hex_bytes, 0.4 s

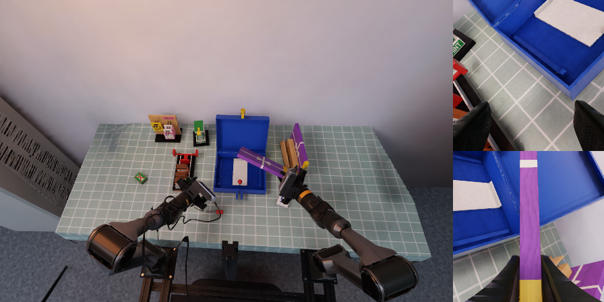R 192 886 406, -39 46 80, 41 -69 59, 14. L -124 954 396, 36 63 68, 68 32 -66, 64. Camera 1053, -2 86 50, 100 2 0

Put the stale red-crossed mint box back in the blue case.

76681E70F7CB73EA29FFF69A5BC7258AD5DB84B57C
